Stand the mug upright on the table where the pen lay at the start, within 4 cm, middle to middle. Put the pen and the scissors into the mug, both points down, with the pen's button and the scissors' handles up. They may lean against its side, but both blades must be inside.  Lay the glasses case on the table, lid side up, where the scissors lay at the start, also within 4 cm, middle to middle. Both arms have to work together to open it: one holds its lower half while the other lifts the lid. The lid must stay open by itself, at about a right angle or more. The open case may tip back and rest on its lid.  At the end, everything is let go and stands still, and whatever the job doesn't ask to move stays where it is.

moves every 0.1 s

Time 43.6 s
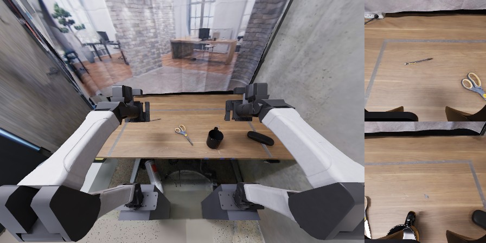C546 R568603347497572570600505499074 L437601350500568573600499500074

R499502492499500500468 L502503504498496494460
R497504484497501500468 L504505507496492488460
R492517470492500500482 L502515516491485478470
R487534457486500500500 L500527522486479471492
R485551449481499500500 L498540527480472464510
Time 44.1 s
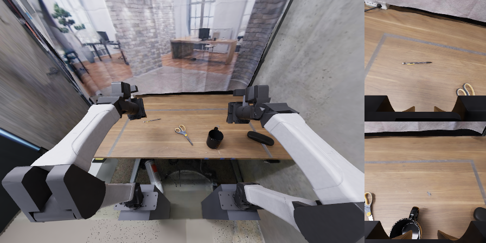C546 R565604341495572569600505501043 L436603356502571570597481517031

R486558447478499500500 L499546528476467460500
R490548457481500499500 L500544530475463457500
R494536467485501499500 L501542531475460457500
R498524479489502499500 L502540530474457458500
R502518486492502499500 L502540529472455458500
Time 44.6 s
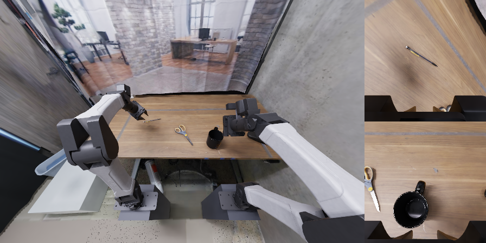C546 R560615330493582557600506503042 L434619371510585552560453565030

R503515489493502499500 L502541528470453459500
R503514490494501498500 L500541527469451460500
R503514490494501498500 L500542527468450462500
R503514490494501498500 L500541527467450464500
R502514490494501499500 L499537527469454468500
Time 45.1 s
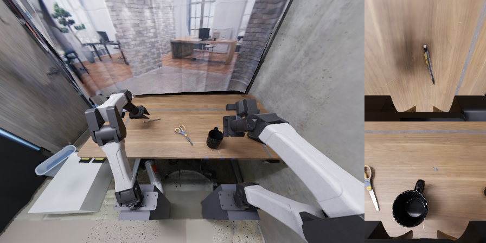C546 R561616329494583555600506502042 L434632387524591534493467594030

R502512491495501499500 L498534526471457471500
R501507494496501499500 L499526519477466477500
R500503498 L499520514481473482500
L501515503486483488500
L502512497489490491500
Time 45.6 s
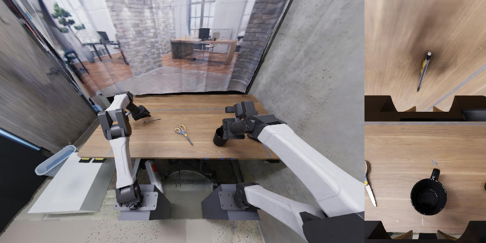C546 R561619327496585552600505501042 L434636397531591528456488589030

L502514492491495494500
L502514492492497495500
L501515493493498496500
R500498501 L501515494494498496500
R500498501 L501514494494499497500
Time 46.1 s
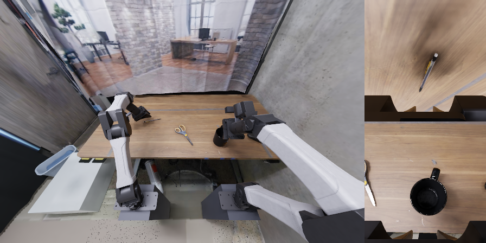C546 R561619327496586551600505501042 L435637397534591525453494588030

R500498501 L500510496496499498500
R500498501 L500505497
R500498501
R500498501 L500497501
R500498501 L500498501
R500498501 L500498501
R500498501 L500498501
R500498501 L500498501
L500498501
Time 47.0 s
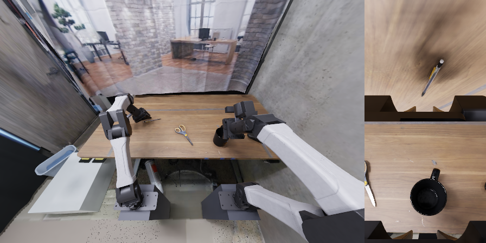C546 R561619327496585552600505501042 L435640396535591522452497588030

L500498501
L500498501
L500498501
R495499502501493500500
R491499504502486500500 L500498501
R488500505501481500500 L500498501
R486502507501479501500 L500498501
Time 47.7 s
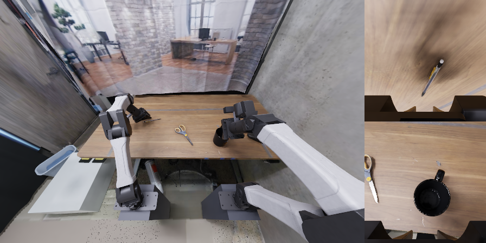C546 R560619327491586551599504511042 L435640396535591522452497588030

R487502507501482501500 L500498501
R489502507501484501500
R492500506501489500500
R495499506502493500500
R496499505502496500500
